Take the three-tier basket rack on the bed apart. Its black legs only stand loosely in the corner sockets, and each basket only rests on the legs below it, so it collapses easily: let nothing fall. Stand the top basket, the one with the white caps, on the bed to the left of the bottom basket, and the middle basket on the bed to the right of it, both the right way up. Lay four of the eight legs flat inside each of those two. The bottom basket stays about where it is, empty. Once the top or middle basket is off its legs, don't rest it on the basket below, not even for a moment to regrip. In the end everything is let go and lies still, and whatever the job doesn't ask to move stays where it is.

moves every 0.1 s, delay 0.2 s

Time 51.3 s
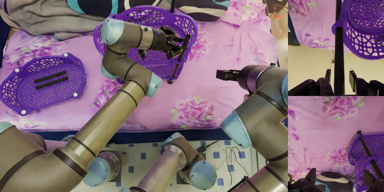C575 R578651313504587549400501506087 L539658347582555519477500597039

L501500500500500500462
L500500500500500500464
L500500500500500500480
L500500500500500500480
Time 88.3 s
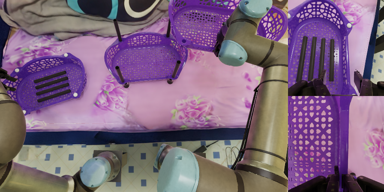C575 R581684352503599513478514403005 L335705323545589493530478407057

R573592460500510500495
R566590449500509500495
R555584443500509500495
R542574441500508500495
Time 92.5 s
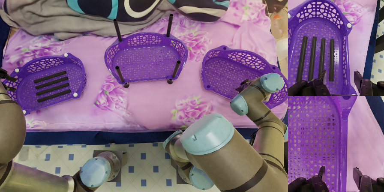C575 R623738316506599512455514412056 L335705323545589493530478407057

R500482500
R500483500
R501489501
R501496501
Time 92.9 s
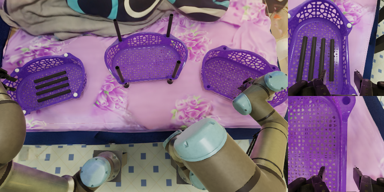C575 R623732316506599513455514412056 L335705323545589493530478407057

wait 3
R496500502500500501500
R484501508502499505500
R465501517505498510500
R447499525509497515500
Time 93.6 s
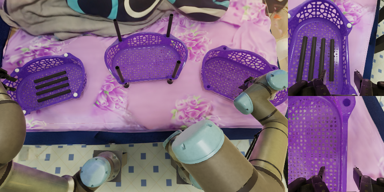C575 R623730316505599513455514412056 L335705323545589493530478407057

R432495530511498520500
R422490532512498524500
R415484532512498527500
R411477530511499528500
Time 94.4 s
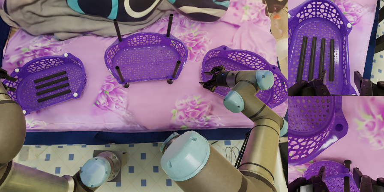C575 R571721336452580536451510413056 L335705323545589493530478407057

R449467511505501521500
R463474507503501516500
R478483504502501510500
R490493501501501504500
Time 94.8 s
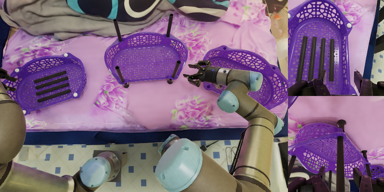C575 R549709342432559543448502415056 L335705323545589493530478407057

R497498500
hold
hold
hold
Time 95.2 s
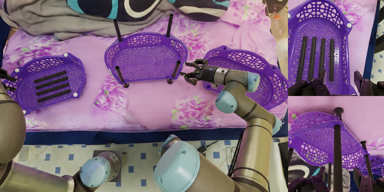C575 R546706343429555544447500415056 L335705323545589493530478407057

R496503503500499500482
R492506505500500500482
R488509508500500500482
R488509507
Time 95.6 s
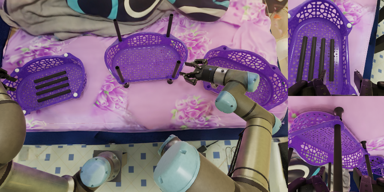C575 R545706343429555544447500415049 L335705323545589493530478407057

R488510508
R489510507
R489510507
R492507505
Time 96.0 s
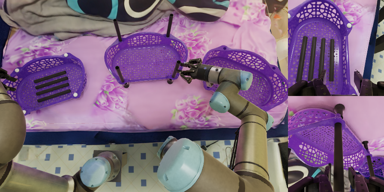C575 R541709346429555544447500415038 L335705323545589493530478407057

R496503502500500500462
R499501500500500500462
R500500500500500500463
R500500500500500500478
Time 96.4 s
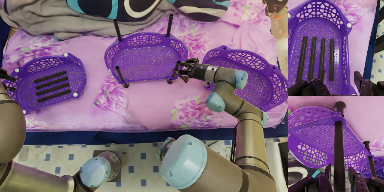C575 R538711348429555544447500415030 L335705323545589493530478407057

R500500500500500500480
R500500500500500500480
R500500500500500500480
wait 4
R500494500
R500488500
R500483500
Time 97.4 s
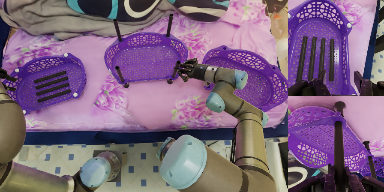C575 R538711347429555544447500415020 L335705323545589493530478407057

R500483500
R501483500
R501483501
R501483501
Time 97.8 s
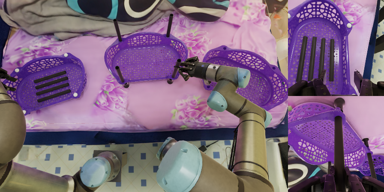C575 R538706347429555544447500415020 L335705323545589493530478407057

R501483501
R500489500
R500495500
hold
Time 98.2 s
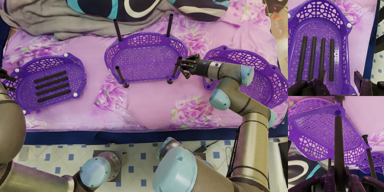C575 R538700348429555544447500415020 L335705323545589493530478407057

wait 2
R504500501499499498490
R514499505496499493490
R528495509493498486490
R542491512490498480490
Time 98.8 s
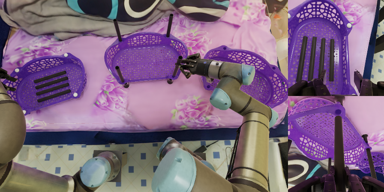C575 R539699348430556544448501415020 L335705323545589493530478407057

R551485512489497476490
R555480511488498474490
R553476508489498476490
R545476505491499480490
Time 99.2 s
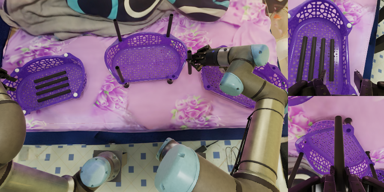C575 R554695352446577534451503413020 L335705323545589493530478407057

R530483503495500487490
R513492501498500494490
R503499500
hold
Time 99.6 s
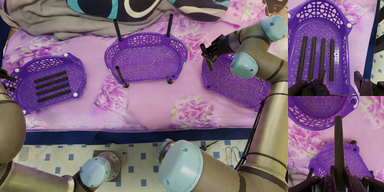C575 R568688353464590525452506412020 L335705323545589493530478407057

hold
hold
R504504502499500499490
R514514504498500495490
R529529508496500490490
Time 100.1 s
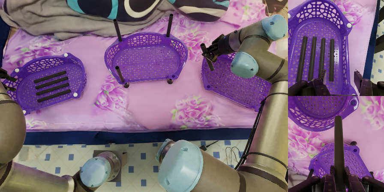C575 R569688353465590525453506412020 L335705323545589493530478407057

R543543512494501485490
R555555515493501481490
R564560516492501477490
R570564515491501474490
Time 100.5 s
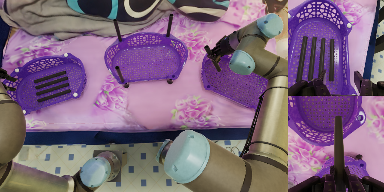C575 R580699357478595520453507412020 L335705323545589493530478407057

R572564513491503473490
R572560512491503472490
R569556508492504472490
R563549505492504472490
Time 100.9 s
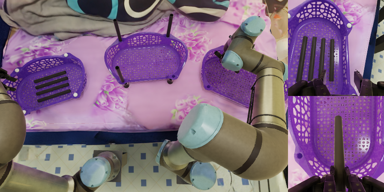C575 R606721362510599509454513412020 L335705323545589493530478407057

R555541502494504474490
R545534499494504478490
R535527497495504482490
R525519496496503486490
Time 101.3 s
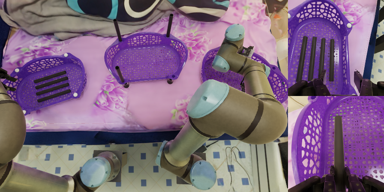C575 R629738364543590499456520413020 L335705323545589493530478407057

R514510498498502491490
R506504499499501496490
R501502500
R500500500
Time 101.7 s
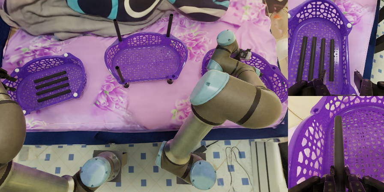C575 R637744363557582493456524413020 L335705323545589493530478407057

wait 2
R499506500
R499512500
R500517500
R500518499
R500518499
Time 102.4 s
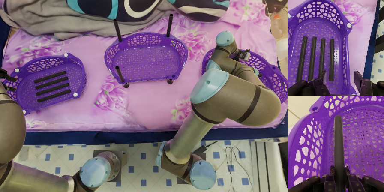C575 R637747363557582493456524413020 L335705323545589493530478407057

R500518499
R500517500
R500516499
R500510499
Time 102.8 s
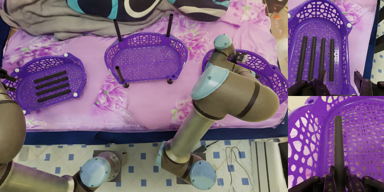C575 R637753363558582493456524413020 L335705323545589493530478407057

R500505499
R500502500500500500514
R500502500500500500513
R500501500500500500513
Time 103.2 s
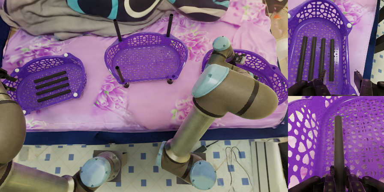C575 R637756363557582493456524413020 L335705323545589493530478407057

R500500500500500500508
hold
hold
R500493500500500500511
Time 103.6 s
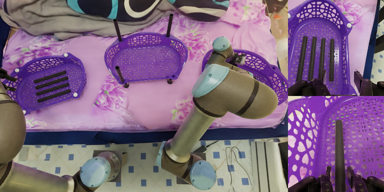C575 R637757363557582493456524413033 L335705323545589493530478407057

R500487500500500500511
R500482500500500500511
R501481501
R501481501
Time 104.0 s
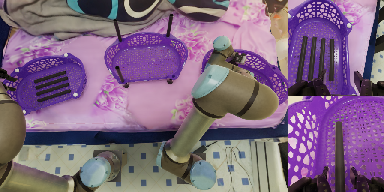C575 R637754362557582493456523413044 L335705323545589493530478407057

R501481501
R500482500
R500482500
R500481501501500500512
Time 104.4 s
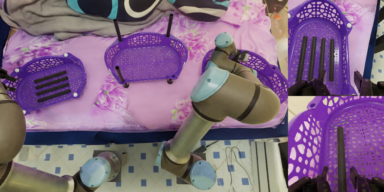C575 R637748363557582493456523413044 L335705323545589493530478407057

R501481501501500500512
R501481501501500500511
R501482500
R501481501
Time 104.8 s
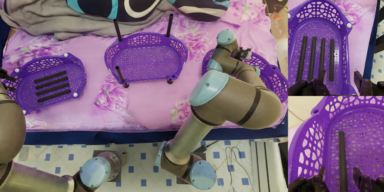C575 R637742363557582493456524413056 L335705323545589493530478407057

R501481500
R501481501
R500482500
R500488501
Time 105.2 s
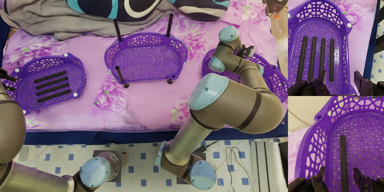C575 R637736363557582493456524413056 L335705323545589493530478407057

R500493500
R500498501
R500498500
hold
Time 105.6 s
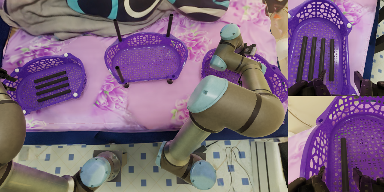C575 R637733363557582493456524413056 L335705323545589493530478407057

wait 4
R494498506503501501500
R479495522513503506500
R458488543524506512500
R441479557533508518500
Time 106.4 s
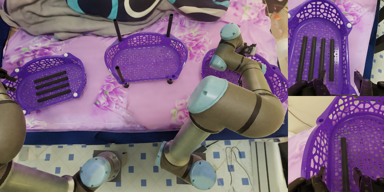C575 R636733364556583495455526414056 L335705323545589493530478407057

R433472560533508520500
R438470551529506520500
R456477534518504514500
R479487516509502507500
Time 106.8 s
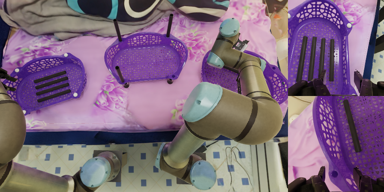C575 R615725383538589524440543433056 L335705323545589493530478407057

R494496505
hold
hold
hold
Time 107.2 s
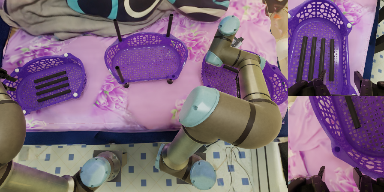C575 R607721389531589534434545440056 L335705323545589493530478407057

R495500503502500501500
R482501512507501506500
R461501525513502513500
R441499535519503521500
R423495539522502527500
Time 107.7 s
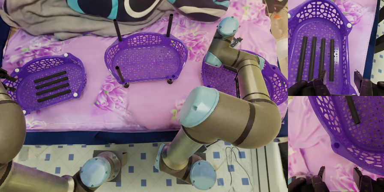C575 R603721392527588538432546443056 L335705323545589493530478407057

R412489536523501532500
R405482530521499534500
R405478521518498535500
R410475511515496533500
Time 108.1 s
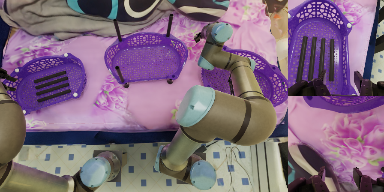C575 R576717405499579562417533456056 L335705323545589493530478407057

R421476502511494529500
R439480496507494522500
R461488496504495514500
R483496498501498506500
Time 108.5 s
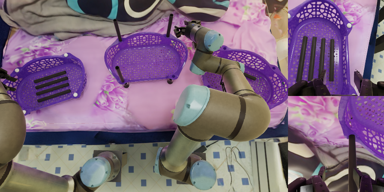C575 R544708409467559574411507455056 L335705323545589493530478407057

R496501499
R500502500
hold
hold
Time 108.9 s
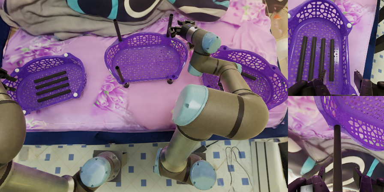C575 R537706408460555574412500453056 L335705323545589493530478407057

R498504505500500500482
R495507509500500500482
R493509513500500500482
R493509513
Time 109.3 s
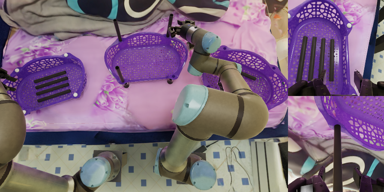C575 R537706409460555574412500453048 L335705323545589493530478407057

R494510513
R494510513
R494510513
R494508511
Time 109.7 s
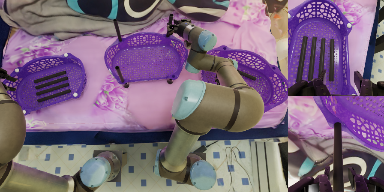C575 R535709414460555574412500453038 L335705323545589493530478407057

R497506506500500500462
R499503502500500500462
R500501500500500500463
R500501500500500500478
